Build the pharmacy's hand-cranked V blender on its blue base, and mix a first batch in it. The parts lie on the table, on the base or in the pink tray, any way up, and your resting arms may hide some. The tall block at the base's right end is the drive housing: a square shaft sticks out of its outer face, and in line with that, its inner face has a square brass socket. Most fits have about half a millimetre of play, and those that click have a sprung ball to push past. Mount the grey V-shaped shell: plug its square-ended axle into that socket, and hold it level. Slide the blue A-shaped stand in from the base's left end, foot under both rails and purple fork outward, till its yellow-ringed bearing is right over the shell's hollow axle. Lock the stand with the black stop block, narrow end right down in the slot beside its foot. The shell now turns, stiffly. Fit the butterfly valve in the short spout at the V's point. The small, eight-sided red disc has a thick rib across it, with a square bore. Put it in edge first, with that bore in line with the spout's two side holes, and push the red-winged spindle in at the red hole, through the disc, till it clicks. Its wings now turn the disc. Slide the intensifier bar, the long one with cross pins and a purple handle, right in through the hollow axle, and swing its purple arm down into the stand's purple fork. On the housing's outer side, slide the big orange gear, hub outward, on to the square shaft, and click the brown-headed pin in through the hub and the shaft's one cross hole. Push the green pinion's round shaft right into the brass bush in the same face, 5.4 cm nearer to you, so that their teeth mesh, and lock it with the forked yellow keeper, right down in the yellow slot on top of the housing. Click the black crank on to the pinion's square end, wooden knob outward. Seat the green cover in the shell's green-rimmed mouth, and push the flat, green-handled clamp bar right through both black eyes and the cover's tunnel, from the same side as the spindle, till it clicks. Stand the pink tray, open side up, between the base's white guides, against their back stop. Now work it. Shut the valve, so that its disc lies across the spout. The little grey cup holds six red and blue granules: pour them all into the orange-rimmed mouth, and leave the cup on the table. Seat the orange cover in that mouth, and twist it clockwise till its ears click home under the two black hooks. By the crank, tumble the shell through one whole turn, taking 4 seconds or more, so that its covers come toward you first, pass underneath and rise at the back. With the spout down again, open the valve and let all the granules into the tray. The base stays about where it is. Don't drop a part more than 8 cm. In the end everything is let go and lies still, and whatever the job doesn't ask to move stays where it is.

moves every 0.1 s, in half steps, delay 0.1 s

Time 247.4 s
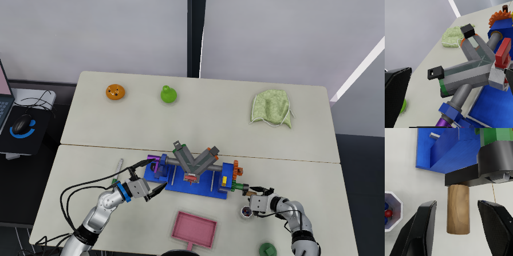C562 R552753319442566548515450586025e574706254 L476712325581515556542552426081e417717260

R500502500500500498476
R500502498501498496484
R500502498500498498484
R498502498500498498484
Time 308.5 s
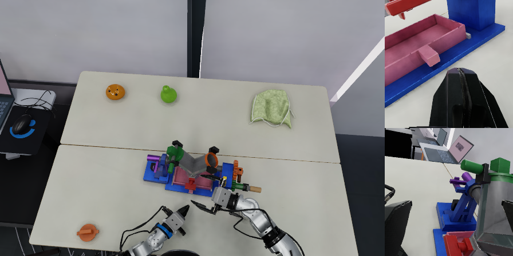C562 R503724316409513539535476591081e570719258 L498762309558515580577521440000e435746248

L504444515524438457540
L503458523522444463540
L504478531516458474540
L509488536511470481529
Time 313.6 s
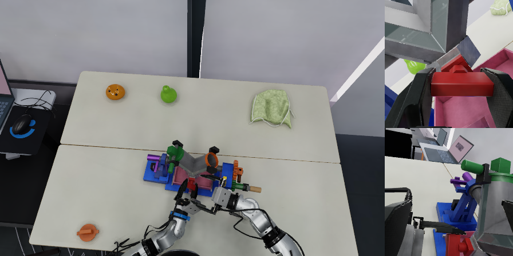C562 R503724316409513539535476591081e570719258 L501753329534496594571567477040e448749261

L500500502510508554490
L500500502510506554490
L500500502510506554490
L500502502510506554490
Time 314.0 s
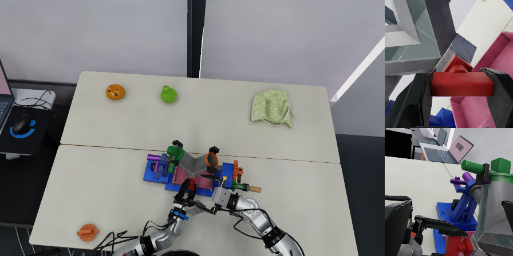C562 R503724316409513539535476591081e570719258 L501753329539502592545587479040e445746265

L498502502510506554490
L498500502511506552490
L498500502509506552490
L497500504509506552490
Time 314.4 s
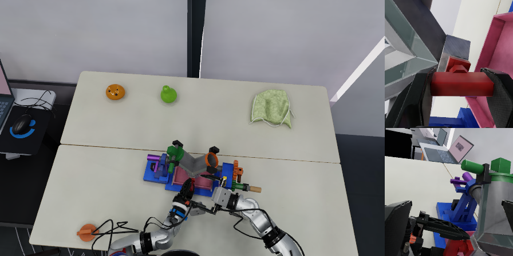C562 R503724316409513539535476591081e570719258 L501753329541510590515597482040e444742270

L495500503511506552490
L495500503507504535490
L495500503504500517490
L497498504
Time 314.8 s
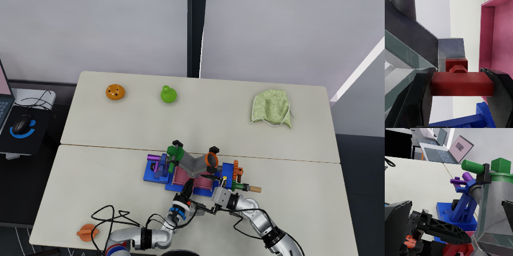C562 R503724316409513539535476591081e570719258 L501753329542516589492599486040e443738275

L495498505
L495498505
L495498505
L497498506
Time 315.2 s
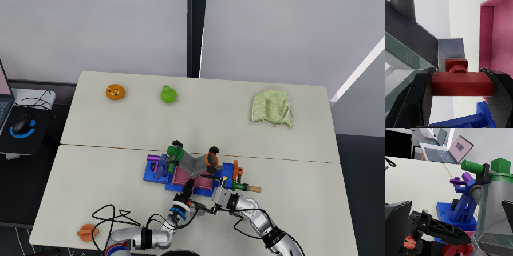C562 R503724316409513539535476591081e570719258 L501753329542517589492599486040e444738275

L497498506
L497502508510498499490
L498506512521498497490
L498506512521500497490
L498508514523500497490
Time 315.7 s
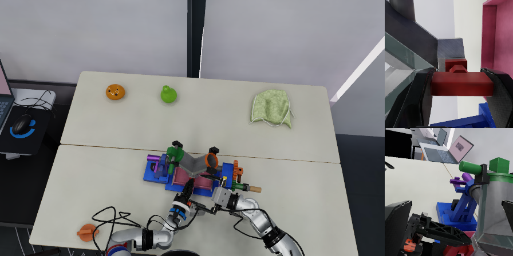C562 R503724316409513539535476591081e570719258 L501754329542509590493600493040e444740274

L498508514523500495490
L498506514521498497490
L498506514521498497490
L498508516523498497490
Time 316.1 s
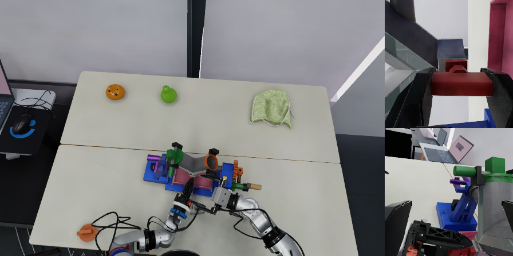C562 R503724316409513539535476591081e570719258 L502756331542497591495600505040e446742272

L498506514521498497490
L497504510512500498490
L495502505
L495500503
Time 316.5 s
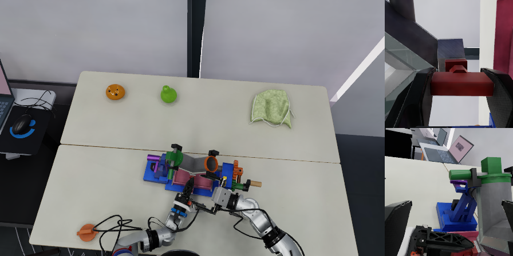C562 R503724316409513539535476591081e570719258 L502756332542489590496599514040e449743271

L495500503
L495500503
L495500503
L495500503
L495500503
R519488497 L495500503500498500514
R537474493500502500500 L495500503502498500506
R572474488498508502500 L495500503
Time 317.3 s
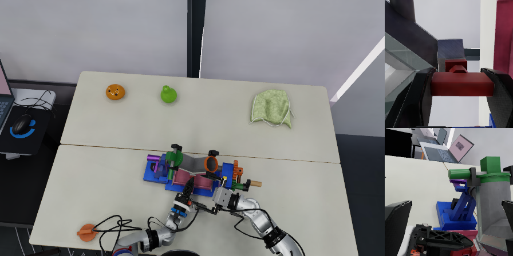C562 R506724316409514540536476590081e571717255 L502757332543490590497599513047e448743271

R591478483495512503500 L493498505
R612500478493518505477 L471496508
R623512477493522507477 L452496509
R625536476491528507486 L450490485495504495500
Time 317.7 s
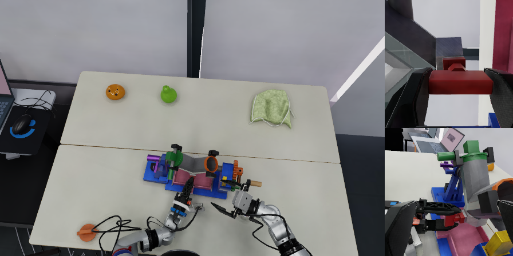C562 R525726311414517548545483588061e575711245 L498757333542489590495599514045e445743270

R624548478491532507500 L460486458488508488500
R619568477491534505500 L464472440475520474500
R615582476490534503500 L464456438469528463500
R598596478490534503500 L472432443470536455500
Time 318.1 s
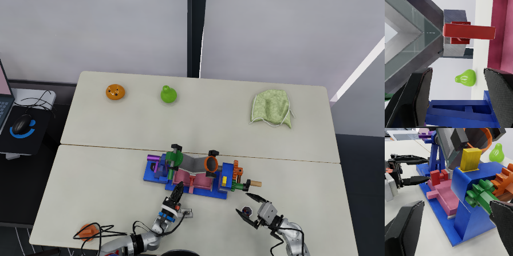C562 R548740306426518565564492576059e575713236 L488753324551496586508600500045e431736265

R586608476486534502500 L487416448475542452500
R558616476484528500500 L499404453483542453537
R540616475482524497500 L500398456486542456537
R511602479486516496500 L504400458491540462525
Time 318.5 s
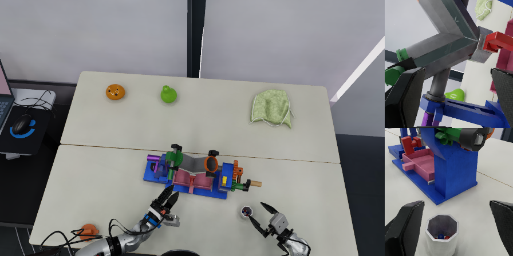C562 R557756304436521574576498565059e573721233 L487739317567491574528595487076e421726261

R494590483488512496500 L503406462495538467506
R482568487492504497500 L506418475496534471500
R477554489492502497500 L506426487497530475500
R485534490494500497500 L503452508498520484500
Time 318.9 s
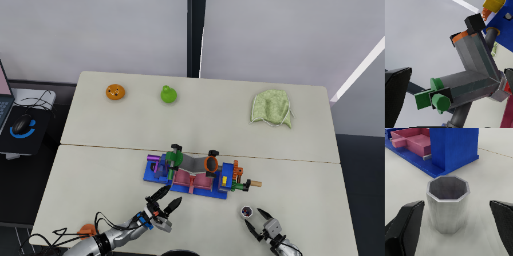C562 R555767303440523577579500561059e569728233 L489725311579480558539589478081e418718260

R492522489494498497500e493510493 L499472524497512490500
R499514490 L495488523497504493500
R501510492 L492494515
R501510490 L491496509
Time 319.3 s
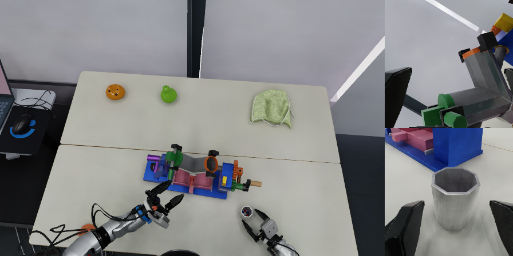C562 R554769303441524577579499561059e568730233 L489722313582477552541588475081e419718262

R499510490 L493496509
R499508492 L493498509
R499506496 L493498509
R498504498 L493496505
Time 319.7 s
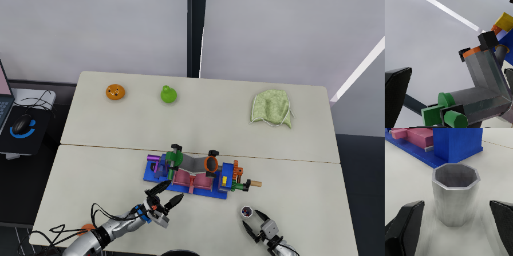C562 R554769302441525577579500561059e568730233 L489722314582477553541587475081e419718262

R500502498 L495498503
hold
hold
hold
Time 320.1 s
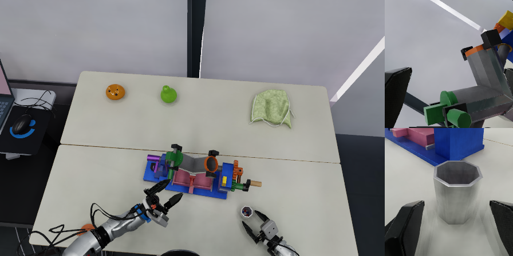C562 R554770302440525576579500561059e568730234 L489721314581477554542587475081e418718262

hold
R488504514
R475510531
R471512536
R473514530
R483512522
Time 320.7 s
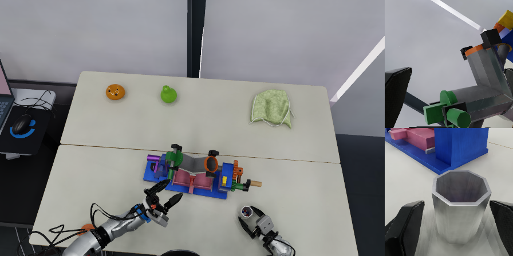C562 R550771307440525576578500562059e567732236 L489721314581477554542587475081e418718262

R485510518
R490506511500502500460
R495504505500502500460
R497500504502500500460
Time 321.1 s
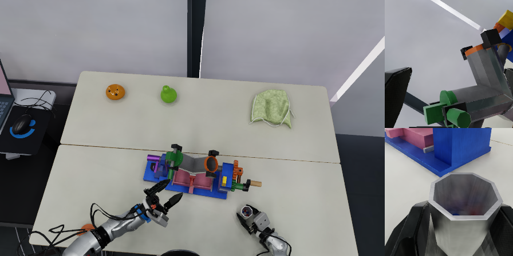C562 R548772309441526576579500562039e566733238 L488721314581477554542587475081e418718262

R495498503502500500462
R497500504502500500462
R496498501500500500462
hold
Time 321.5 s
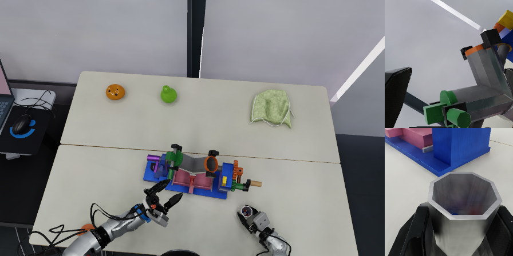C562 R548772309441526576579500562039e566733238 L488721314581477554542587475081e418718262

hold
hold
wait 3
R498478500
R498456500
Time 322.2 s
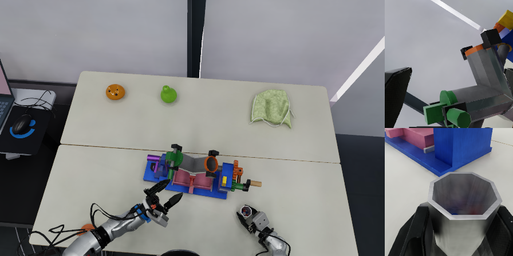C562 R548772309440527576579500562039e568731237 L488721314581477554542587475081e418718262

R492428487502498498490
R487412480506498501490
R476392482509492493490
R466378495512488488490
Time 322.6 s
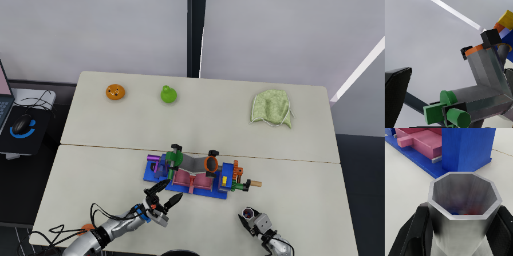C562 R547760304440530574577496564039e573719233 L488721314581477554542587475081e418718262

R457368516516480474490
R449366531516476470490
R453378546519476466490
R458394551517478468490
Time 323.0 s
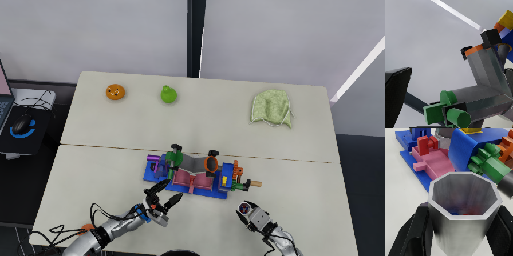C562 R540739307436538567563477574039e576702236 L488721314581477554542587475081e418718262

R470420550514484474490
R482446542508488475490
R489468537503490478490
R493480535501490476490
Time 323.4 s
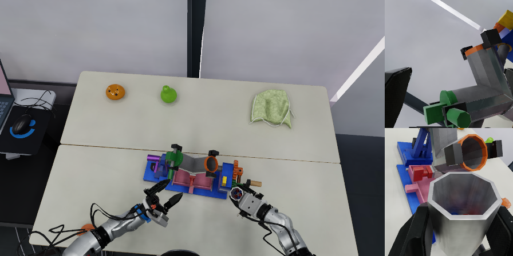C562 R532724316433541562548460578039e576700244 L488721314581477554542587475081e418718262

R494482542503490476490
R497484546504492474490
R494484558504490472490
R492484568505490468490
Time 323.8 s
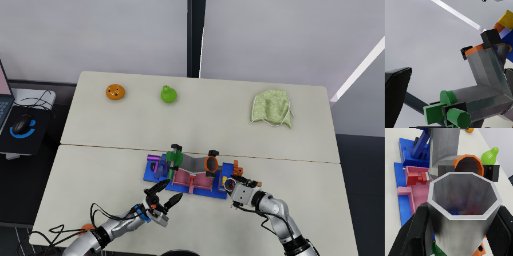C562 R528720322433547557535452580039e574704253 L488721314581477554542587475081e418718262

R492498580507490469490
R498512585506492471490
R503528577505494477490
R506530568505496482490
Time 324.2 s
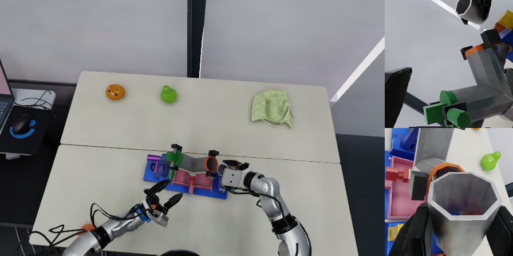C562 R524721335437556554520445581039e568706266 L488721314581477554542587475081e418718262

R509528552503498490490
R506520541505500495490
R506506525
R500492514
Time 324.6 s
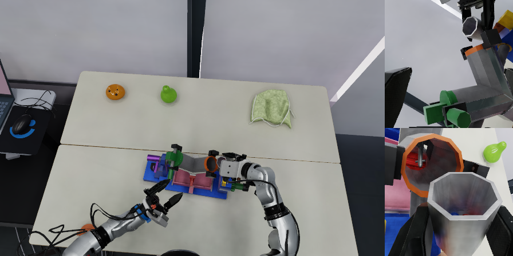C562 R526729342440560553517444581039e564708272 L488721314581477554542587475081e418718262

R499482508506500501490
R495482507
R495480507506498503490
R495480507506498503490
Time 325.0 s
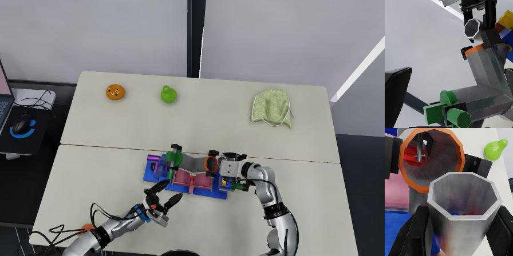C562 R526728342440559553516444581039e564709272 L488721314581477554542587475081e418718262

R497484506
R498490502
R498494502
hold
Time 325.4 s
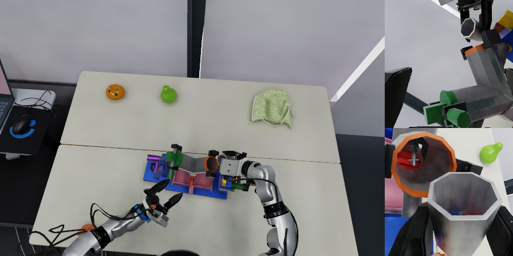C562 R526726343439558554516442580039e564708272 L488721314581477554542587475081e418718262

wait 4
R504502501506504487490
R506502503512506473490
R508504503518508458490
R510506503521508453490
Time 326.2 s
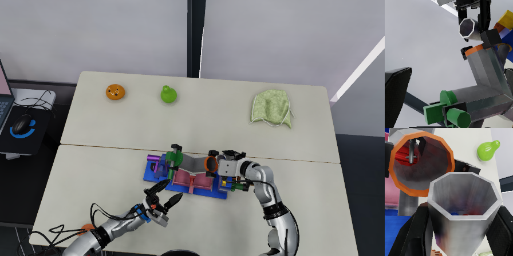C562 R526726343447561559511436576039e564707272 L488721314581477554542587475081e418718262

R514506504524510447490
R514506504524510447490
R512502504524510449490
R512500502523510451490
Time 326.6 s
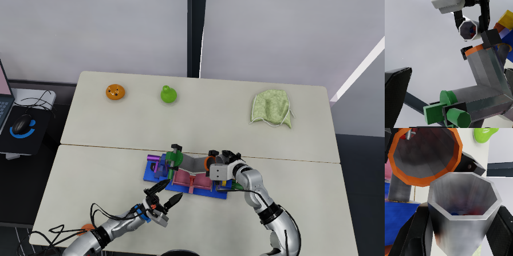C562 R527725344468565569492426566039e564704272 L488721314581477554542587475081e418718262

R512496502523510455490
R512494502520510458490
R510494501518510462490
R508494501517508466490
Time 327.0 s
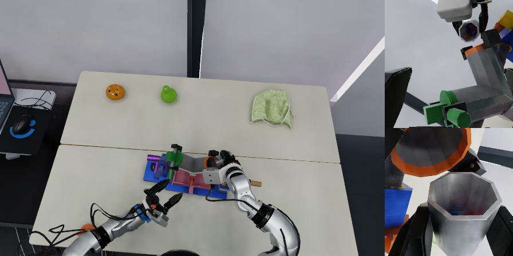C562 R527723344488561578473422557039e562701274 L488721314581477554542587475081e418718262

R508494499517508468490
R508494499517508468490
R504492499517508466490
R504492501517508466490
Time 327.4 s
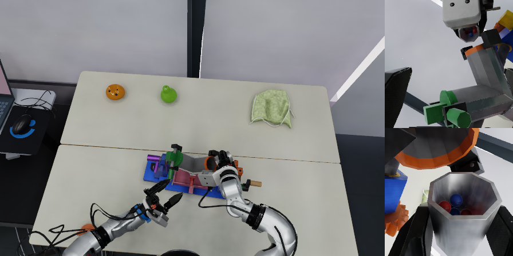C562 R527722343500555583462423551039e560700276 L488721314581477554542587475081e418718262

R504494499517508468490
R506494499517508468490
R504494499517508466490
R504492499519508464490
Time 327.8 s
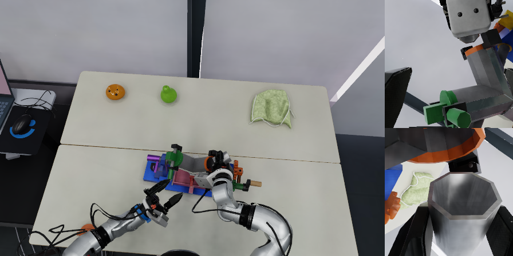C562 R526720343512547588449427546039e556698279 L488721314581477554542587475081e418718262

R505494497519506464490
R505496497519506466490
R504498499511504477490
R506500501508504489490
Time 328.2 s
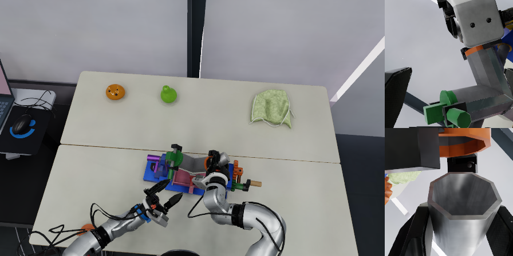C562 R525719342521535591436434540039e552696282 L488721314581477554542587475081e418718262

R512500502503504496490
R508498503
R504498503
R506498503
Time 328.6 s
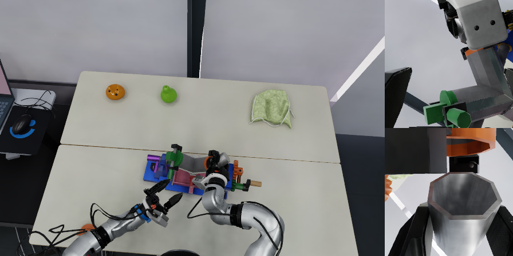C562 R526719342522535591436435541039e551696282 L488721314581477554542587475081e418718262

R504498503
hold
hold
hold
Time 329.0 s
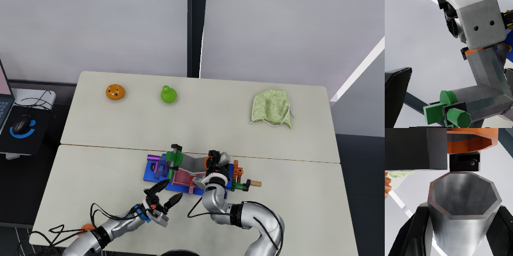C562 R526719342523534591436435540039e552696282 L488721314581477554542587475081e418718262

hold
R508494501494498515490
R514486502487496531490
R516472488480496542490
R501458476480492544490
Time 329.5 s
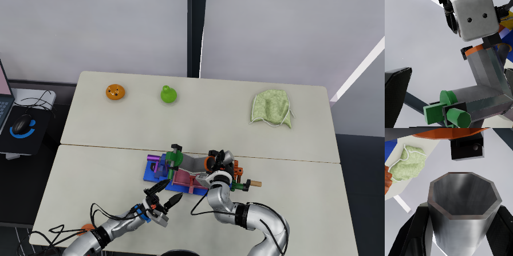C562 R530717343519541589445429545039e557695278 L488721314581477554542587475081e418718262

R500458441482494552490
R498468413483496560490
R503490409485500562490
R499506421487500561490
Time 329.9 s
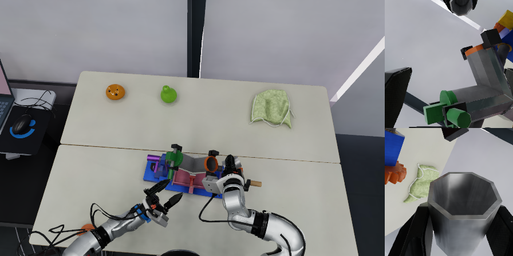C562 R533711331504553584470420552039e565695270 L488721314581477554542587475081e418718262

R500516441490502555490
R501512452493500549490
R501510462494500544490
R503510464496500540490
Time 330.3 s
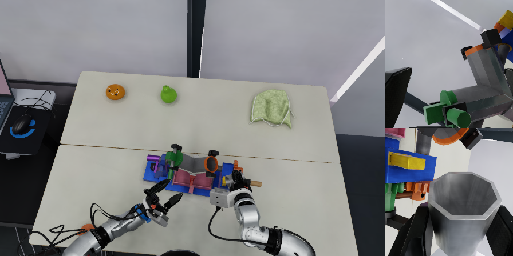C562 R536717322490559580497420560039e571701261 L488721314581477554542587475081e418718262

R500510470497500538490
R502512470497500536490
R502510472499500536490
R502514472499500538490
